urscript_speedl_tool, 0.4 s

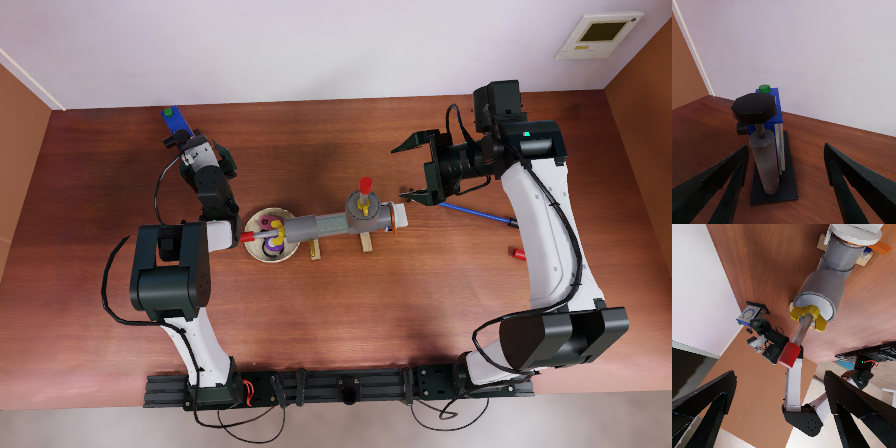R 111 608 326, -74 64 18, 20 47 -86, 76. L -328 778 481, -44 15 89, 90 -1 44, 70. Camera 903, -1 94 35, 100 1 0

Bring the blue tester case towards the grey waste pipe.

speedl(in_tool([0.123, 0.051, 0.128, -0.42, -0.10, 0.58]), a=5) # right
rq_move(42) # right
speedl(in_tool([0.000, -0.001, 0.001, 0.00, 0.01, 0.00]), a=5) # left
rq_move(59) # left
